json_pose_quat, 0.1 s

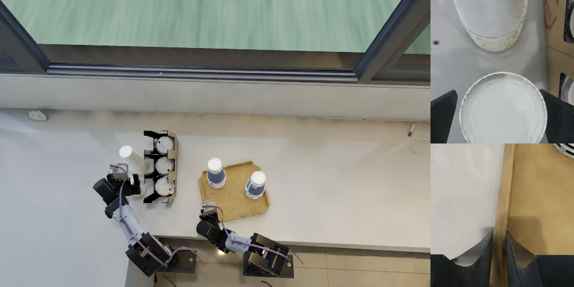R 220 78 26, 81 34 -48, 35 -93 -8, 13. L 318 426 133, 79 1 -61, 2 -100 2, 80. Camera 0 -1 1362, 39 3 -92, 4 -100 -2
{"right": {"position": [0.220, 0.078, 0.026], "rotation": [0.124, -0.850, -0.134, -0.495], "gripper": 0.013}, "left": {"position": [0.318, 0.426, 0.133], "rotation": [0.002, 0.898, 0.013, 0.440], "gripper": 0.080}}

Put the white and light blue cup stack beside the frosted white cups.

{"right": {"position": [0.226, 0.068, 0.030], "rotation": [0.121, -0.849, -0.131, -0.498], "gripper": 0.000}, "left": {"position": [0.308, 0.424, 0.150], "rotation": [-0.005, 0.895, 0.008, 0.446]}}
